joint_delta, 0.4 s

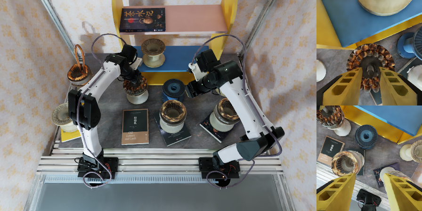R joints 26 82 97 -82 1 0, 271 -174 282, 35 16 -92, 43 -90 0, 56. L joints -19 110 101 -57 0 0, 425 130 170, 37 -15 -92, -38 -93 0, 30. Camera -177 -13 949, 48 1 -87, 0 -100 -1

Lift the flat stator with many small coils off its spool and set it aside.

R500500500500500500501 L500503474517497495499
